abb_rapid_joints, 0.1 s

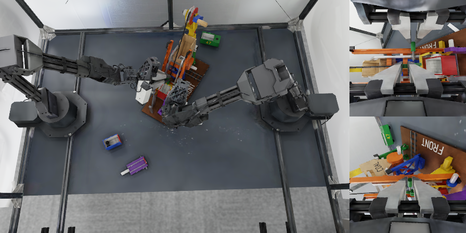R joints 10 35 -8 -48 93 -130, 65 -27 123, 79 -20 -57, -49 34 -80, 9. L joints 14 2 44 8 -20 61, 105 21 142, 17 -87 -45, -49 32 -81, 9. Camera -319 -13 968, 30 1 -95, -2 -100 -1
T_ROB_R: MoveAbsJ [10.2,34.8,-7.8,-48.4,93.2,-130.3], vmax, fine, tool0;
T_ROB_R: g_MoveTo 8.9;
T_ROB_L: MoveAbsJ [13.7,2.5,44.4,7.7,-19.6,61.0], vmax, fine, tool0;
T_ROB_L: g_MoveTo 9.3;

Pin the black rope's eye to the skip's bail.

T_ROB_R: MoveAbsJ [10.1,35.5,-8.2,-48.1,93.2,-130.6], vmax, fine, tool0;
T_ROB_R: g_MoveTo 0.0;
T_ROB_L: g_MoveTo 0.0;
